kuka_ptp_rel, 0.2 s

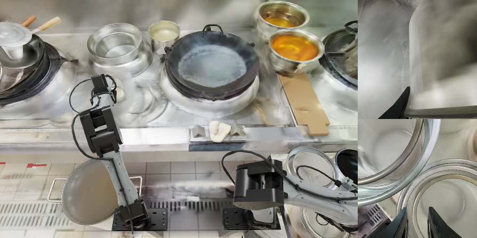R joints -104 64 50 -68 -25 -59, 23 -410 134, 38 -24 -89, -66 -74 -9, 24. L joints 20 132 99 -10 -7 20, 570 437 72, 65 36 -67, 18 -93 -32, 12. Camera -111 40 859, 56 2 -83, -1 -100 -3

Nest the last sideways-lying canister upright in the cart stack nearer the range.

R: PTP_REL {A1 5.02, A2 2.35, A3 7.35, A4 -3.48, A5 1.83, A6 1.03}
R: GRIP(25.3)
L: PTP_REL {A1 -1.00, A2 -4.41, A3 1.10, A4 -9.39, A5 0.65, A6 -4.29}
L: GRIP(0.0)
